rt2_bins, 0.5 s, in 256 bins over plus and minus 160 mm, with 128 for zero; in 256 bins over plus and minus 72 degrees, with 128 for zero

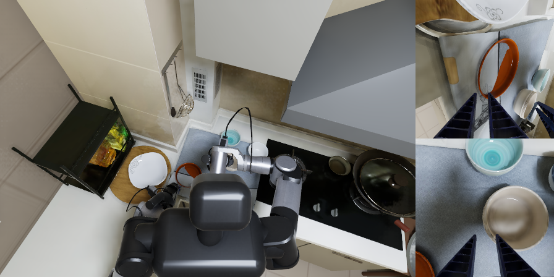R 439 -86 92, 49 -14 -86, -21 -98 3, 29. L 293 141 62, 63 -26 -73, 68 -27 68, 18. Camera -93 18 1225, 51 -2 -86, -1 -100 2

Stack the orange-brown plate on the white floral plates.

0 128 128 128 128 128 128 180 128 127 128 128 128 128 208
